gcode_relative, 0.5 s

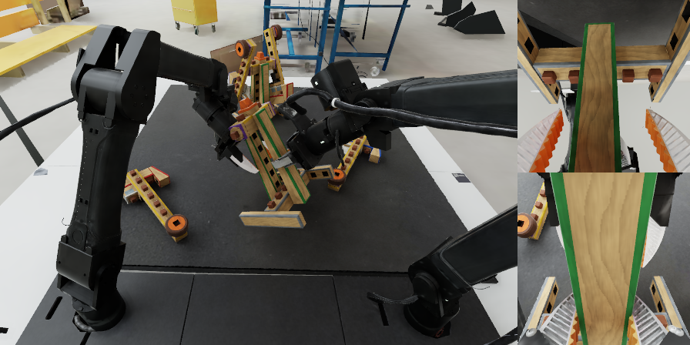R 261 -39 195, 34 61 -71, 86 -51 -2, 31. L 295 11 165, -44 -72 -54, 85 -52 0, 63. Camera -218 11 557, 77 0 -64, 1 -100 1

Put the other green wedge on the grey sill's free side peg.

T1 G91 G1 X-0.1 Y-0.2 Z0.3 A0.0 B0.0 C0.0 S19.2
T2 G91 G1 X15.7 Y46.6 Z35.4 A-0.3 B-7.3 C-0.5 S63.4
